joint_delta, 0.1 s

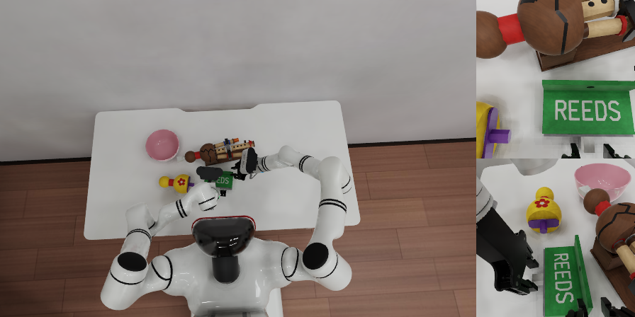R joints 61 88 -174 -56 -19 -30 85, 367 -32 74, 10 62 -78, 99 -16 0, 23. L joints -39 -120 136 88 -20 -85 -63, 290 47 45, 25 -4 -97, -16 -99 0, 35. Camera 42 -31 1300, 30 -2 -95, -6 -100 0

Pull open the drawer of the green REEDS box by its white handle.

R497551500554500501493499 L485499531435488563484499
